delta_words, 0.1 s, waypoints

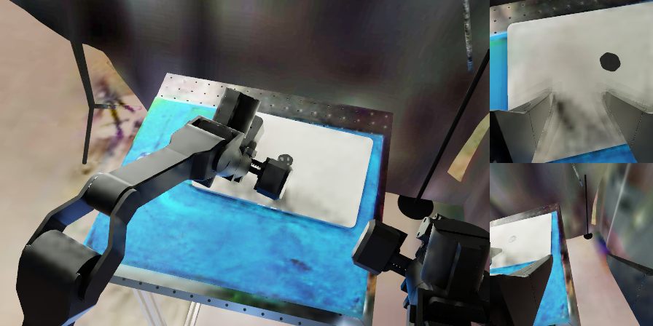R 242 627 325, 22 59 78, 90 19 -40, 68. L 0 732 549, 28 82 50, 87 0 -49, 67. Camera 762, -1 79 61, 100 1 0

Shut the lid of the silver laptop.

R left 12 down 27 away 46 cw 1 tipright 1 open 1 L left 2 up 8 away 6 cw 1 open 1
